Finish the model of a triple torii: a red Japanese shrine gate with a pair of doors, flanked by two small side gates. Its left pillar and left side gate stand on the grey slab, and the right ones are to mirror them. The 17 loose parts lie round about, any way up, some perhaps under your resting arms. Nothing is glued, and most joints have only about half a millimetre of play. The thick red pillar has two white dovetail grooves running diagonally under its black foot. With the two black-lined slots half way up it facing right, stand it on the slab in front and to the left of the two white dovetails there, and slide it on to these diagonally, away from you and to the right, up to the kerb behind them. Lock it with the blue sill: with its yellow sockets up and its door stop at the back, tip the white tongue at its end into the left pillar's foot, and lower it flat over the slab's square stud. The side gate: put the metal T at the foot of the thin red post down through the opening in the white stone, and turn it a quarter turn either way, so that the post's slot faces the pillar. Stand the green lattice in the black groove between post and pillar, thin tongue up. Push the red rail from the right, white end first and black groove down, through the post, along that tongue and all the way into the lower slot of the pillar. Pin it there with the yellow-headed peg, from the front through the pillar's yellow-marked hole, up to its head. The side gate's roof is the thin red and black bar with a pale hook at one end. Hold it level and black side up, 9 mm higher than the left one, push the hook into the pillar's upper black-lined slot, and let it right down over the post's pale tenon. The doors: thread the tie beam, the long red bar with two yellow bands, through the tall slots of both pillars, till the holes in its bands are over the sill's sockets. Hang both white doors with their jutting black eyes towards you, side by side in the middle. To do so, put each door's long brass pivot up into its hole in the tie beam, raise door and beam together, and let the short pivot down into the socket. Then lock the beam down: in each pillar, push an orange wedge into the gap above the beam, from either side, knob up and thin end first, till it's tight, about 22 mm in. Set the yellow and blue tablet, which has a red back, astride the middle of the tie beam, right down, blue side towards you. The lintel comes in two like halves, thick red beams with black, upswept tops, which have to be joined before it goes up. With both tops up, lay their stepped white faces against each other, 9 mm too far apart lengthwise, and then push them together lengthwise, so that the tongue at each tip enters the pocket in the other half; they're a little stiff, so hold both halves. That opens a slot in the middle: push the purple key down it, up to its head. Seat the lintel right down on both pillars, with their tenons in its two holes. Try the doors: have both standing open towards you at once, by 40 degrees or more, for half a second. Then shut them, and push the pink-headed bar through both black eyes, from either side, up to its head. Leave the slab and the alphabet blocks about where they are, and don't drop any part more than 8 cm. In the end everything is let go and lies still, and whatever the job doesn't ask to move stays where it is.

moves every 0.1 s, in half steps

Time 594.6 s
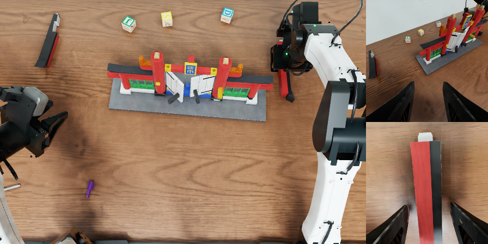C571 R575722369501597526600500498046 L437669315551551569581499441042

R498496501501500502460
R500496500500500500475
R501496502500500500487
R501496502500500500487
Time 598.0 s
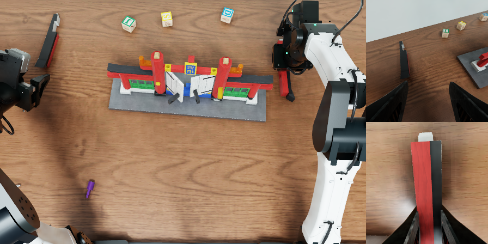C571 R575721369501597526600500498024 L413689347532554578592503461060

L471564549494484496500
L468574557494482496500
L476570541493484494500
L478572540493482494500
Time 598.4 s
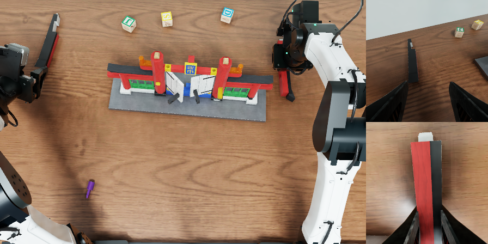C571 R575721369501597526600500498024 L408696355525552581595504468060

L477570543496482495500
L479578544495482493500
L485574530492484492500
L487564525493486494500
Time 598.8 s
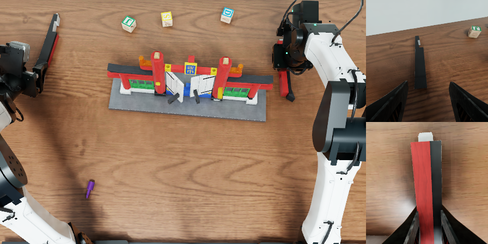C571 R575721369501597526600500498024 L405704362520551584597503475060

L488554523496486495500
L490550522496488495500
L495550513496490495500
L496548511496492495500
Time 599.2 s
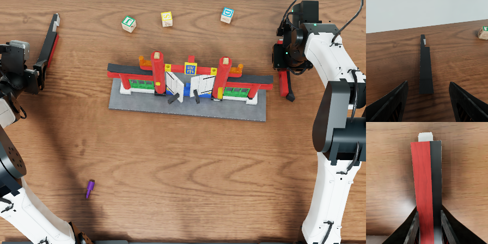C571 R575721369501597526600500498024 L402707365516550585598503480060

L498544510494494496500
L499546509494494496500
L500542511497494497500
L499544509497494497500
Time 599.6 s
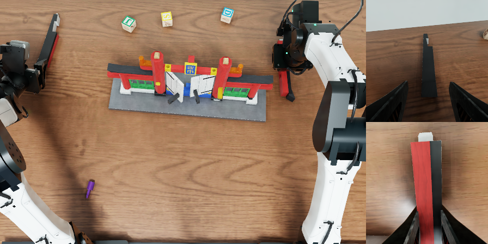C571 R575721369501597526600500498024 L402709367515549586598502482060

L501542506495494498500
L502538504495496498500
L503532503495498498500
L504530500
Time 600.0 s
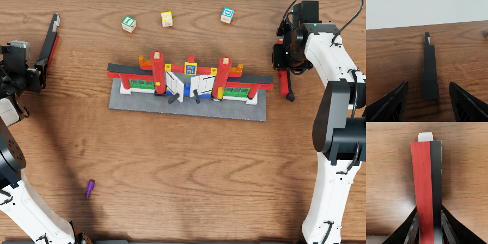C571 R575721369501597526600500498024 L401711368514549586599501484060

L504530500
L504530498
L504530498
L506526498
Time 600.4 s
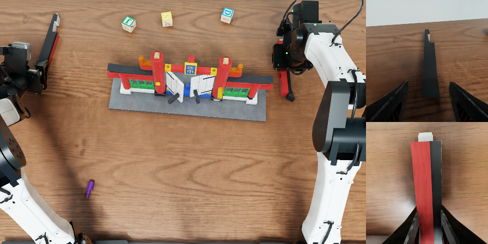C571 R575721369501597526600500498024 L401713367514550585599500484060

L504516500
L502506499
hold
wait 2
L502510510
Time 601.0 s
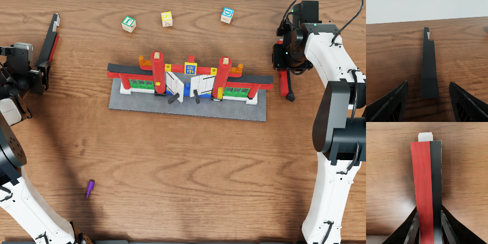C571 R575721369501597526600500498024 L402714368514550585599500484060

L505520522
L506524530
L507520532
L504512529
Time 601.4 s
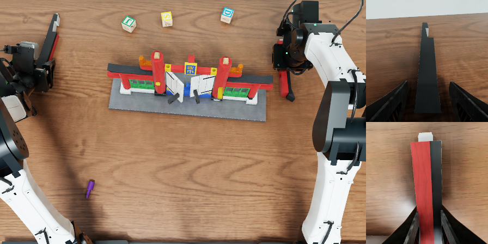C571 R575721369501597526600500498024 L403719372514551585599500484060

L501506522
L499504518
L501504517
L500504520
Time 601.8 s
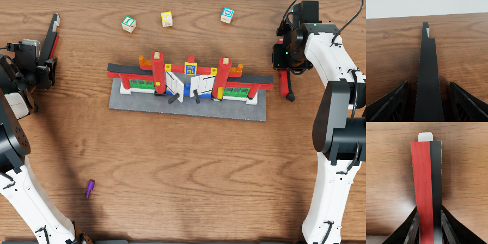C571 R575721369501597526600500498024 L403720374514551585599500484060

L502502514
L502502514
L500502515
L499500513
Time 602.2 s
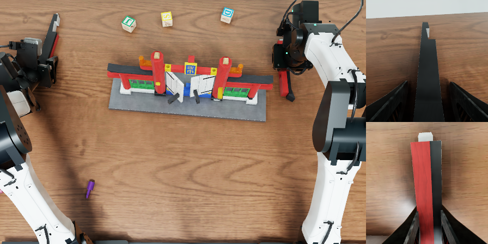C571 R575721369501597526600500498024 L404721376514551585599500484060

L499500509
L500498504
L500500504
L500500504
L500498504
hold
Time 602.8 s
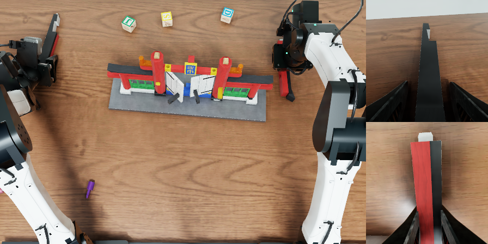C571 R575721369501597526600500498024 L403721377514551585599500484060

hold
hold
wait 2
L502502499500498500460
L502502499500498500460
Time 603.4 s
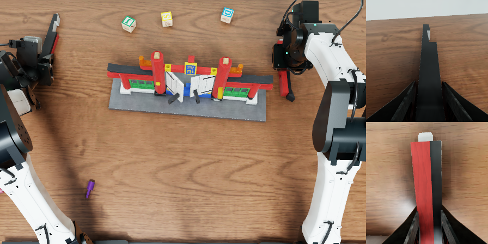C571 R575721369501597526600500498024 L403721377513551585599500484032

L501502497500498500475
L501502497500500500488
L499502498500500500488
L501502497500500500488
hold
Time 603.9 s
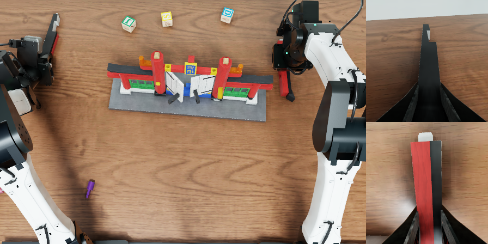C571 R575721369501597526600500498024 L403721377513550585599500485026

hold
L501502497
L501502497
L503502497
L501502497
L501502497
L501502497
L501502497
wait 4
R502478499 L499484494
R501456497 L496466491
R496426500503496501490 L508456468496504502490
R489394511511492500490 L520444450496510500490
